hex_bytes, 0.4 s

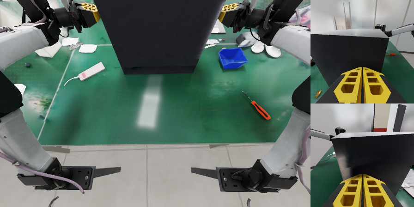R 238 260 500, -95 1 33, 33 3 95, 0. L -206 252 491, 96 1 28, 28 -1 -96, 0. Camera 563, 0 90 44, 100 1 0

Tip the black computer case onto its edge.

8057287C97EE8027EAFFF80D8DF7D57F4809825FFF
